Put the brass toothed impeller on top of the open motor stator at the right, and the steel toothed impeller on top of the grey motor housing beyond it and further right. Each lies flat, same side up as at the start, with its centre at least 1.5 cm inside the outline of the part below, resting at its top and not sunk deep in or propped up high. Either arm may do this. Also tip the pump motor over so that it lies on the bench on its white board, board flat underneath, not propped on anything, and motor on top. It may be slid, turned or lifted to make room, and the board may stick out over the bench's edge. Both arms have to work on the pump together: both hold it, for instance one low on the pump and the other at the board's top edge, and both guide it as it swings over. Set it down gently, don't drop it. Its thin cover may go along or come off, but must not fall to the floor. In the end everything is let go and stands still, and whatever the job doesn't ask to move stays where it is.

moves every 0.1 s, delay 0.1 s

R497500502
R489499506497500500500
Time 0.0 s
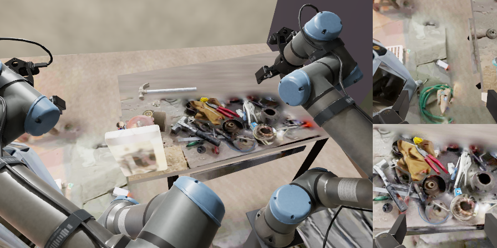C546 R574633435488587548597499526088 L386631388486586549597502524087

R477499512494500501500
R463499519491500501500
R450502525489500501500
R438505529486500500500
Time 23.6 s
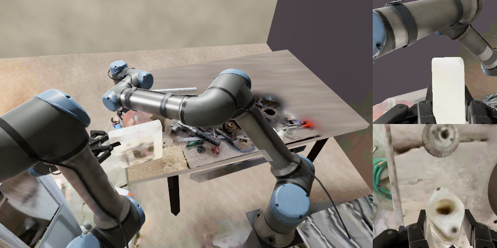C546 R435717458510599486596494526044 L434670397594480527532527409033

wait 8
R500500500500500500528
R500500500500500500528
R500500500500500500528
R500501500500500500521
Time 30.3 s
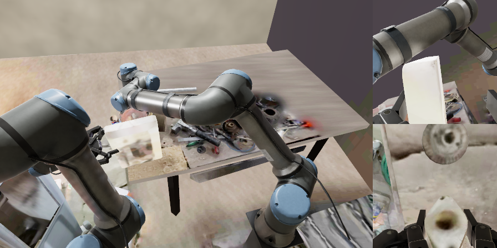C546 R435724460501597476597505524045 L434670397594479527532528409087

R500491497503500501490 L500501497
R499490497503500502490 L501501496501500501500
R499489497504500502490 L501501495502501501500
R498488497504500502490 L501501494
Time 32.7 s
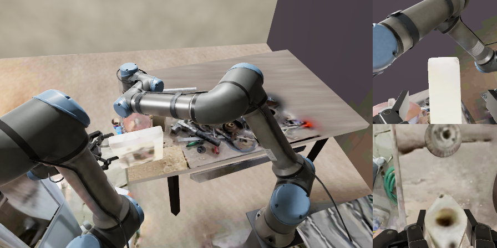C546 R436717457497600492597505525045 L435672391595480523529535411087

R498491498502500501490 L501500497
R498491498 L501500498502501501500
R498492499
R497494500
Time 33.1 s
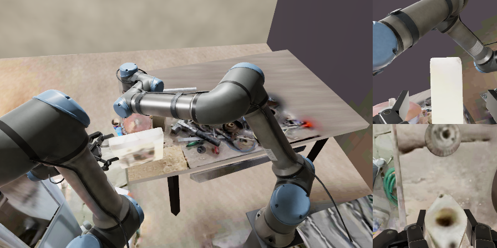C546 R436717456497600493597505525045 L435672390595480523529536411087

R497494500
R497495500
R498496500
R499497501
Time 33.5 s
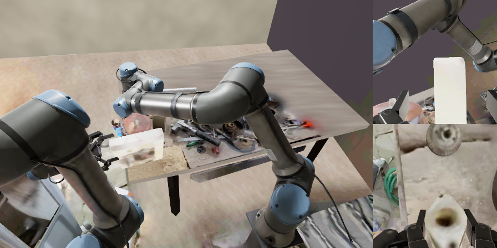C546 R436716456496600493597505525045 L435672390595480522528537411087

R499497501
R499498501
hold
hold
R499498501
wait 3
R499499502 L499500500
R499499502 L499500501
R499499503 L499500502
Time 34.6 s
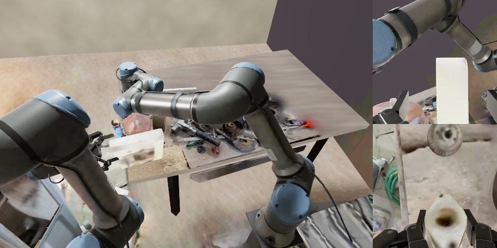C546 R435715456496600493597506525045 L435672390596480522528537411087

R500501504 L499500504
R499501505 L499500504
R500503505 L498500504
R500503506 L498500505
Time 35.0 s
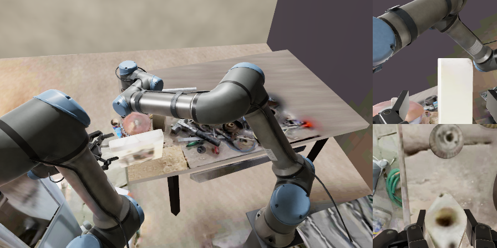C546 R435714457495600493597506525045 L435672391596480522528537411087

R500504506 L498500506
R500503507 L498500506
R500504506 L498500505
R500503507 L498500506
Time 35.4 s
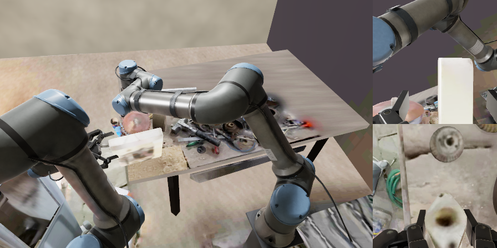C546 R434714459495600493597506525045 L434672393596480522528537411087

R499504507 L498500506
R499504507 L497500506
R499504507 L498500506
R500504507 L498500506
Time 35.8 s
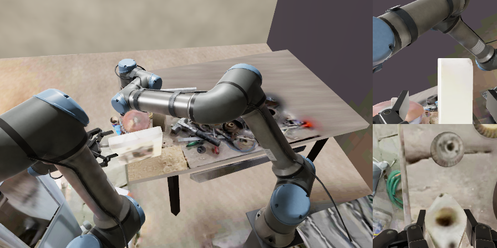C546 R433714461495600493597506525045 L434672394596480522528537411087

R500504507 L498500506
R500504507 L497500506
R500503507 L498500506
R500503507 L498500506
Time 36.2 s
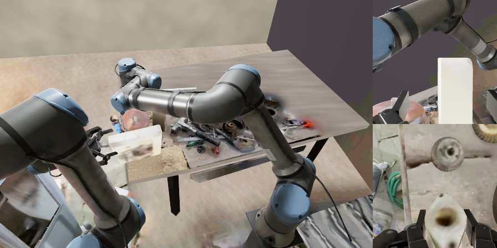C546 R433714463495600493597506525045 L433672396596480522528537411087

R500504507 L498500506
R500504507 L498500506
R500504507 L498500506
R500504506 L498500506
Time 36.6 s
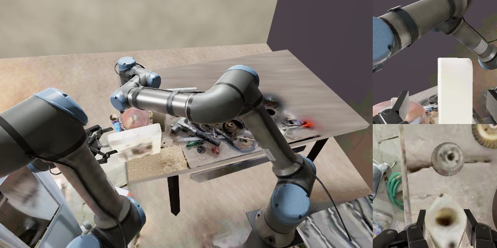C546 R432714465495600493597506525045 L432672398596480522528537411087

R499504507 L498500506
R499504507 L498500506
R499503507 L498500506
R500504506 L497500506
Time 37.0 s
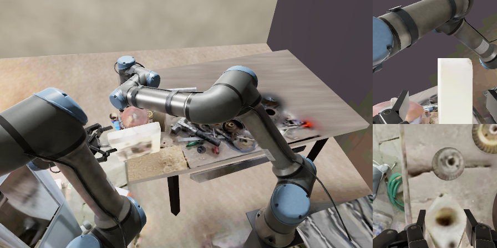C546 R431714466495600493597506525045 L432672400596480522528537411087

R500504507 L498500506
R500504507 L498500506
R500503507 L498500506
R500503507 L498500506
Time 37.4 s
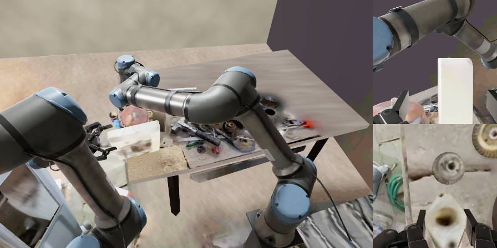C546 R431714468495600493597506525045 L431672402596480522528537411087

R500504507 L498500506
R500504507 L498501506
R500504507 L498501506
R500504507 L498500506
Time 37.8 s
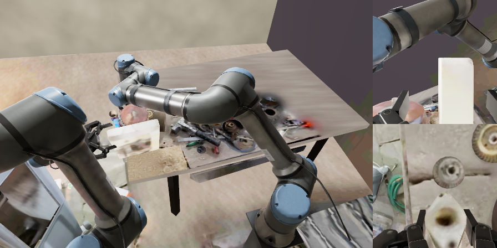C546 R430714470495600493597506525045 L430672404596480522528537411087

R500504507 L498500506
R500504507 L497500506
R500504507 L498500506
R500504507 L498500506
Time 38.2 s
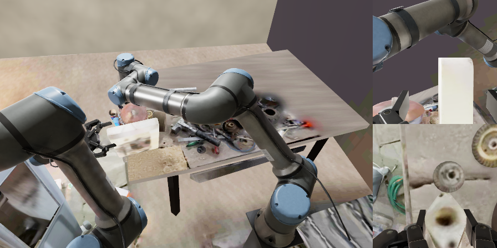C546 R430714472495600493597506525045 L430672406596480522528537411087

R500504506 L498500506
R499504507 L498500506
R499504507 L498500506
R500504507 L498500506
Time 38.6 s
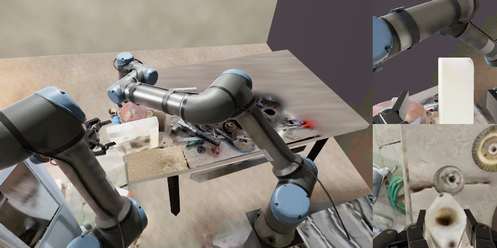C546 R429714474495600493597506525045 L429672408596480522528537411087

R500504506 L498500505
R501504505 L499500504
R500504505 L499501504
R501503505 L498501504
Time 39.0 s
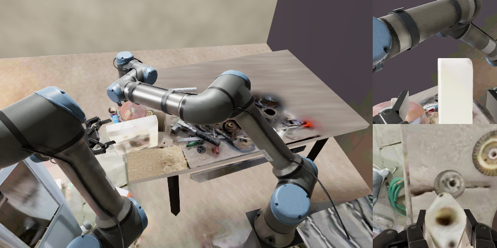C546 R428714475495600493597506525045 L428672410596480522528537411087

R501504505 L498500504
R501504505 L499500504
R501504504 L499500504
R500504505 L499500503
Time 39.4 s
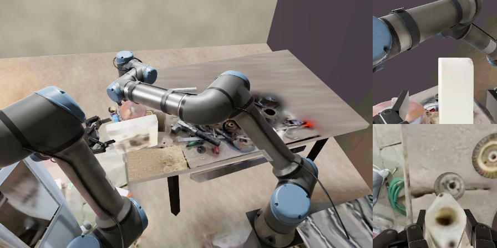C546 R428714477495600493597506525045 L428672411596480522528537411087

R501504504 L499500503
R501504504 L499500503
R501504504 L499501504
R501504504 L499500503
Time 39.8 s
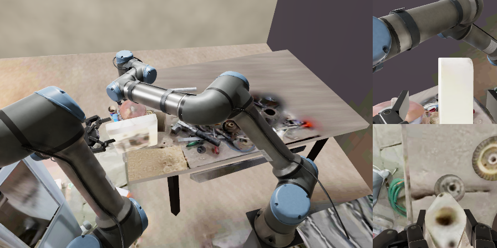C546 R428714478495600493597506525045 L428672412596480522528537411087

R501504505 L499500503
R501504503 L499500502
R501504504 L499500503
R501504503 L499500503
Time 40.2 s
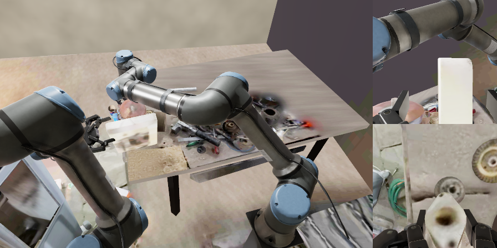C546 R427714478495600493597506525045 L427672412596480522528537411087

R501504504 L499500503
R501504503 L499501503
R501504503 L499501502
R501504502
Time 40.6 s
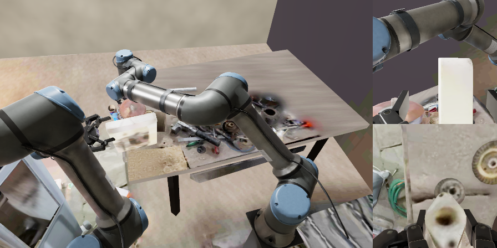C546 R427714479495600493597506525045 L427672413596480522528537411087

R501504502
R502504502
R502504501
R502504501
R502504501
R502503501
R502503501
R502503501
R501503501
R501503500
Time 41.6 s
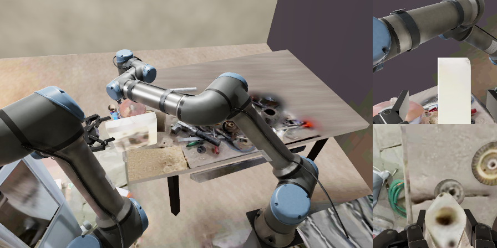C546 R427714480495600494597506525045 L427672413596480522528537411087

R501502499
hold
hold
R499499498
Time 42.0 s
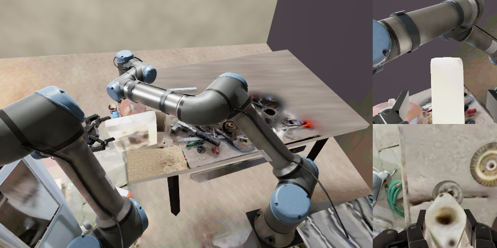C546 R428715480496600494597506525045 L427672413596480522528537411087

R499499498
R499499498
R499499498
R499499498
R499499498
R499499498 L500500500500500500460
R499499498 L500500500500500500460
R499499498 L500500500500500500460
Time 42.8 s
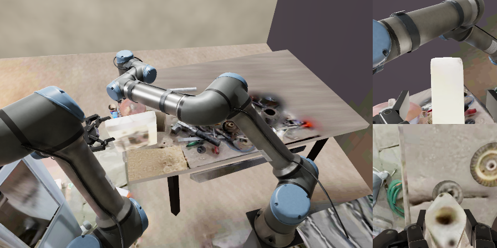C546 R428715480496600494597506525045 L427672413596480522528537411079

R499499498 L500500500500500500460
R499499498 L500500500500500500460
R499499498 L500500500500500500460
R499499498 L500500499500500500467
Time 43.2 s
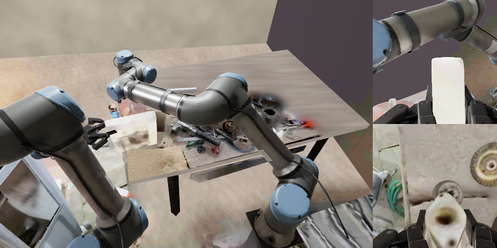C546 R428715480496600494597506525045 L427672414595480522528537411033

R499499499 L501500499500500500467
R499499499 L501500499500500500467
R499499499
hold
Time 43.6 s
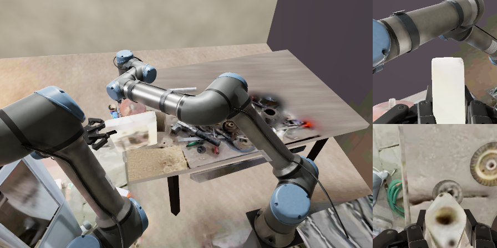C546 R428715480496600493597506525045 L427672413596480522528537411033

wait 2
R499498498501500501490 L501500499
R499497498 L501501497501500500490
R500495497503500502490 L502502494503500501490
R500493496504500501490 L503503491504500501490
R501491495505500502490 L504504489505499502490
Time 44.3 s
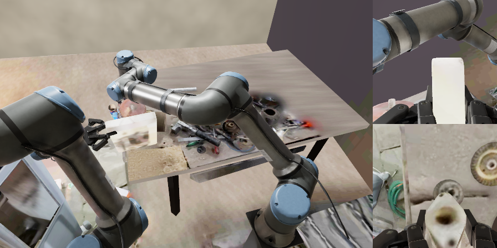C546 R428714479494600495597507525045 L427672412596480522528539412033

R501491495506500501490 L504504488505499502490
R502489494506500502490 L504505486506500502490
R502489494507500502490 L504506486507500502490
R501492495504500502490 L503504490505500501490
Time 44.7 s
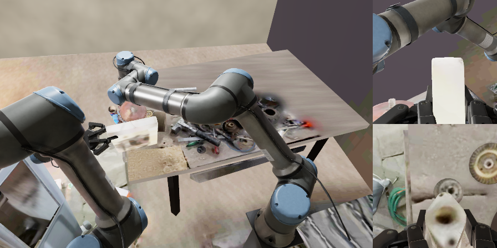C546 R428711478493600503596506526045 L429674408596481521527545415033

R501492495505500502490 L503504490505499502490
R501491495505500502490 L504505489505500502490
R502492495505500502490 L504505490504500502490
R502492495505500501490 L503505491504500501490
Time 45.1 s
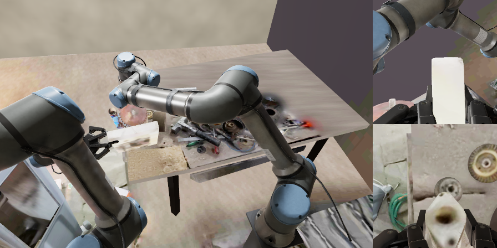C546 R429709476490599509596507526045 L430676404596482519526551418033

R502491495505500502490 L503505490505500502490
R502492495504500501490 L503505491505500501490
R501492495504500502490 L503505491505500502490
R501492494506500502490 L504506490505499501490
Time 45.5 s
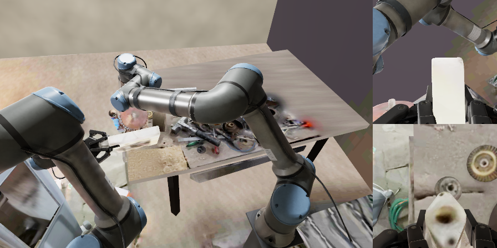C546 R429706474489598514596507527045 L431678400597482518525556421033

R501492495505500502490 L503505490504499502490
R502492495505500502490 L503505491504499501490
R502492494505500501490 L503506490505500502490
R502492495505500501490 L503506491505500501490
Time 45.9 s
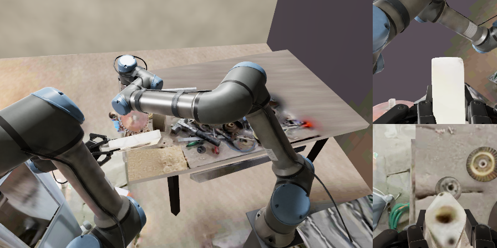C546 R430704472487597520596508527045 L432680397597483518524561424033

R502492495505500501490 L503506491505500502490
R502492494505500502490 L503506491505500502490
R502492495505500502490 L503506492504500502490
R502493495505500502490 L503506492504500501490
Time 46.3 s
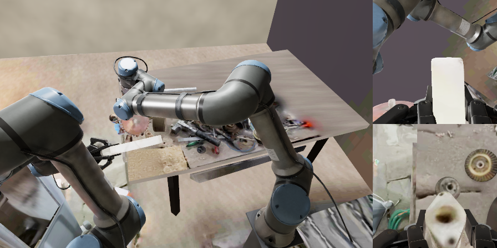C546 R431702470485595526596507528045 L433683393597484516523566428033

R502492494505500502490 L503507491505499501490
R502492494505500502490 L503506492505499501490
R502493494505500502490 L503506492504499501490
R502492494506500502490 L503507491505500502490
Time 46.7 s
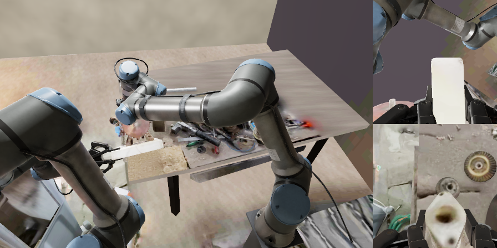C546 R431700468483594531596508528045 L434685390598485516522570432033

R502493494504500502490 L503507492504500502490
R502493494504500502490 L503507492505500502490
R502493493505500502490 L503507492505500501490
R502493494505500502490 L503507493504500501490
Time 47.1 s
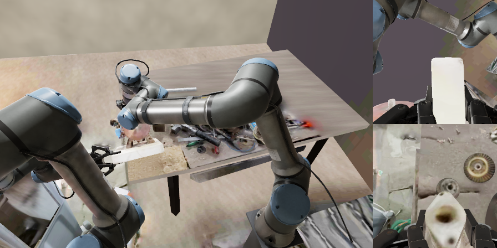C546 R432698466481591536595508529045 L435688387598486515520575436033

R502493494505501502490 L502507493504500501490
R502493493505500502490 L503508492504499501490
R502493494505500502490 L502507493505499501490
R502493494505500502490 L503507493504499501490
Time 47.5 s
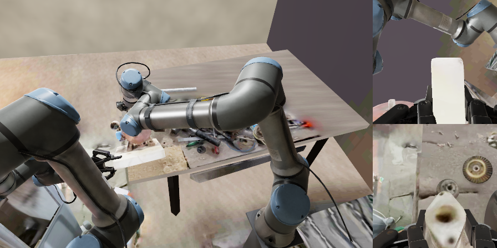C546 R433697463480589542595508529045 L436691384598487514519579441033

R502493493506500502490 L502508492505500502490
R502493494505500502490 L502508493504500501490
R502494494505500502490 L502508494504500501490
R502493493505500502490 L503509493505500501490
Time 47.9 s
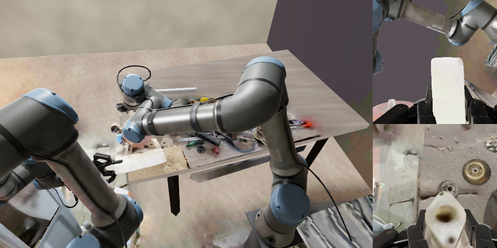C546 R433695461478586547595508530045 L437694382598488513517582446033

R502494494505500502490 L503508494504500501490
R502494494505500502490 L503508494505500501490
R502494493506500502490 L502509494505499501490
R502494493505501502490 L502508494504499501490
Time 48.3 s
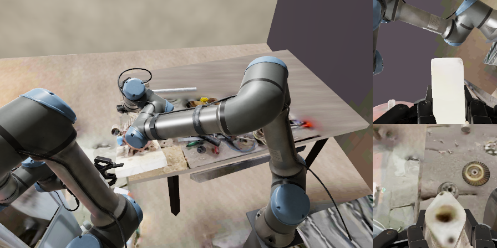C546 R434694458476582552595508531045 L438697380599489512516586451033

R502494493505501502490 L502508494504499501490
R503494492505500502490 L503509494504500501490
R503494493505500502490 L503509494504500501490
R502495493505500502490 L502509495504500501490
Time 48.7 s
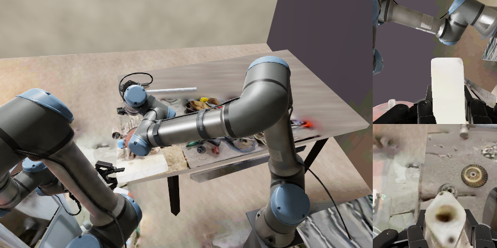C546 R435693455475578557595508531045 L438701377599490512514589456033

R502494492505500502490 L502510495505499501490
R502495493505500502490 L502508495505500501490
R502495493505500502490 L502508495504499501490
R503495492506500502490 L502510495505500501490
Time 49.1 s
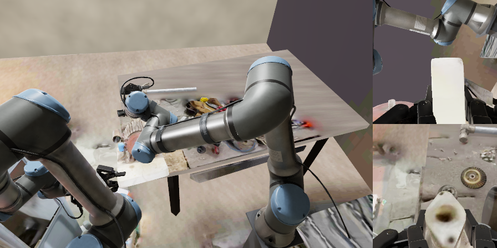C546 R436692453474575561595508531045 L439704375599491511512591461033

R502495493504500502490 L502509495504499501490
R502495493504500502490 L502509496504500501490
R502495492505500502490 L502509496504499501490
R503495493505500502490 L502509496504500501490
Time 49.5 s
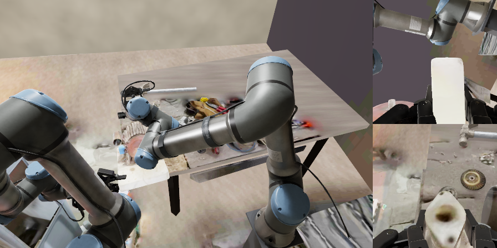C546 R437691450472571565594508532045 L439708373599493511511594466033

R503496493505500502490 L502509496504499501490
R503495492506500502490 L502510496505500501490
R502496493505500502490 L502509496505500501490
R502496493505500502490 L502509497505500501490
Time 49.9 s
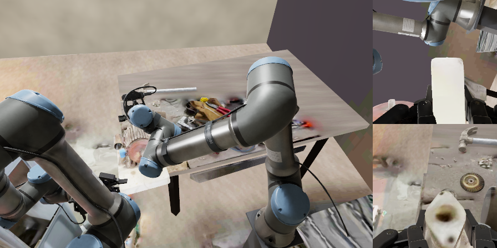C546 R438690447471566569594507532045 L440712372599494510508596472033

R502496492505500503490 L502510496505499501490
R503496492505501502490 L502509497504499501490
R503496492505501502490 L501509497504500501490
R503496492505500502490 L502510497504500501490
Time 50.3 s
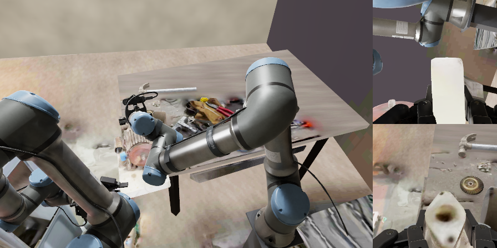C546 R438689445470562573594507533045 L440716370599496510507597478033

R502497493505500502490 L502509497504500501490
R502497493504500502490 L502509498504499500490
R502497493505500502490 L502509498504500500490
R503498493505500502490 L502509498504500500490
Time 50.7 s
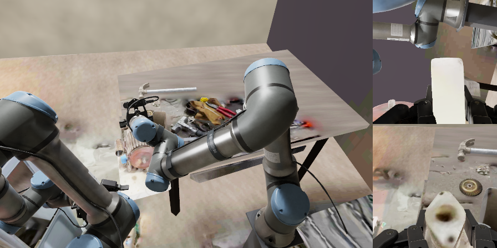C546 R439689442469557576594507533045 L440720369600497509505598483033

R502498494505500502490 L502508498503500501490
R502498494504500502490 L502507498503499501490
R502498493504500502490 L502508498504499501490
R502499495503500501490 L501506498503499500490
